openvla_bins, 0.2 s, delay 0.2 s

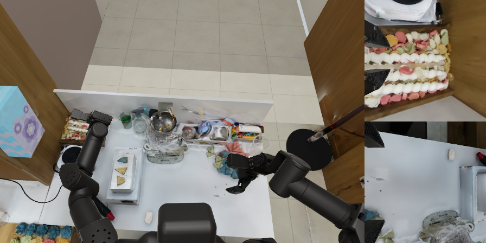R 181 234 1066, -51 40 76, 6 -87 49, 108. L -508 47 1376, -51 24 83, 20 -90 39, 37. Camera 1316, 1 -49 -87

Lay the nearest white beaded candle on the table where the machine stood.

128 128 128 128 128 128 255 127 133 130 128 128 128 87
